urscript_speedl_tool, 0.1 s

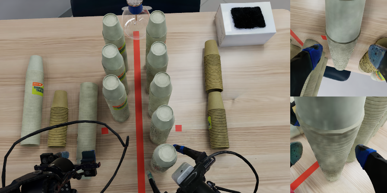R 39 664 59, -64 38 67, 72 0 69, 77. L -175 765 84, 17 87 46, -98 21 -3, 68. Camera 818, 0 95 31, 100 0 0

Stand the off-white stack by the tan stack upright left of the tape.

speedl(in_tool([0.000, -0.016, -0.059, 0.02, 0.01, 0.02]), a=5) # right
rq_move(46) # right
speedl(in_tool([-0.002, -0.005, 0.075, 0.00, 0.00, 0.00]), a=5) # left
rq_move(74) # left
